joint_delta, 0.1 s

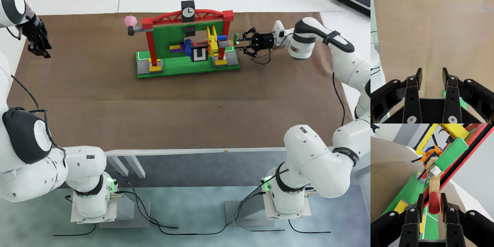R joints 113 -82 -106 -104 14 118 -148, 595 -232 128, -12 99 1, 78 9 61, 28. L joints 0 -25 10 -123 3 99 -83, 411 521 320, 0 0 -100, 100 7 0, 39. Camera -249 16 1089, 42 0 -91, -2 -100 -1

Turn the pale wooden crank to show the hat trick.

R505515492486520524573495 L500501500500500500500501
